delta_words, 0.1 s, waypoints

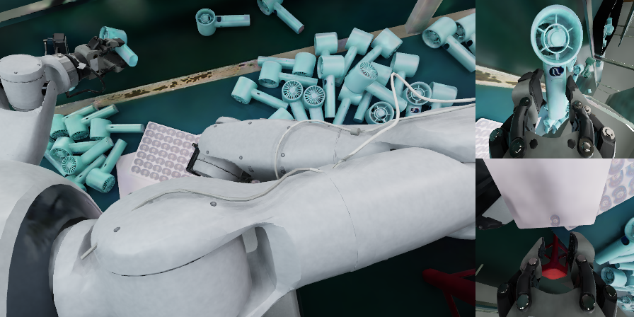R -104 736 119, 2 100 -2, 39 1 92, 35. L -429 660 448, 41 63 66, 35 -77 53, 31. Camera 800, -18 96 22, 98 18 0

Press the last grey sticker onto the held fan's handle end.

R right 1 down 17 near 3 ccw 3 tipleft 1 close 1 L left 12 up 4 away 8 tipnear 3 ccw 8 tipright 6 close 22
